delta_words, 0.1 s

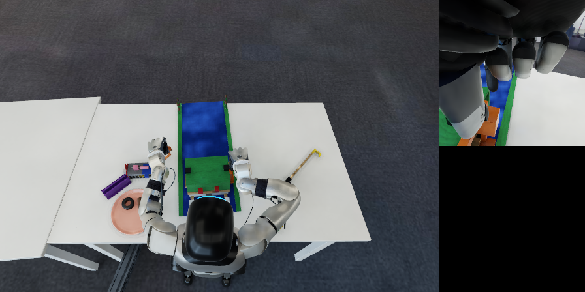R 75 950 490, 0 100 0, 10 0 -99, 28, tips -12 -78 125, -13 -118 124, -1 -83 78, 13 -85 73, 29 -88 66. L -206 1019 596, 49 80 34, -41 -13 90, 17, tips 22 77 131, 19 106 131, 19 80 82, 32 83 74, 44 86 63. Camera 1119, 2 86 51, 100 -2 0

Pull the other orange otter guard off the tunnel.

R down 3 tipaway 0 open 4t500500500i500500500 L up 3 tipaway 1 close 17t500500500
